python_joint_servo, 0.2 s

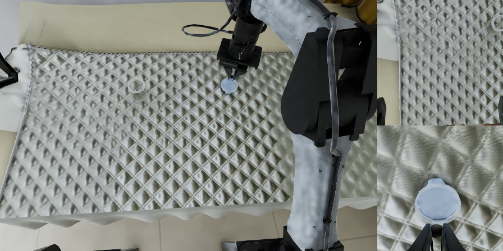R joints 8 134 119 -74 0 28, 454 -166 57, 1 1 -100, -33 -94 -1, 11. L joints 13 78 97 -84 7 12, 276 278 293, 45 -1 -89, -1 -100 1, 98. Camera 57 -6 556, 44 -5 -90, -6 -100 3
right.servo_j([0.137, 2.336, 2.076, -1.297, -0.004, 0.481])
right.gripper.move(0.011)
left.servo_j([0.235, 1.354, 1.695, -1.459, 0.117, 0.217])
left.gripper.move(0.098)

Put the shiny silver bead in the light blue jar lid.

right.servo_j([0.135, 2.386, 2.080, -1.267, 0.001, 0.454])
right.gripper.move(0.007)
